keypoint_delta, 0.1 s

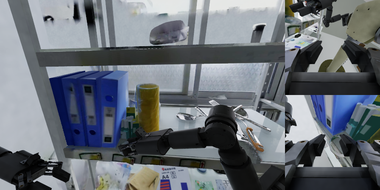R -72 344 401, -69 50 52, 61 1 80, 36. L -263 366 263, 94 19 -27, -19 -36 -91, 54. Base. Camera 403, -1 32 95, 100 2 0

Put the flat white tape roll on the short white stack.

R486510501504501504499500497 L500500500499498496501502504 B500500500
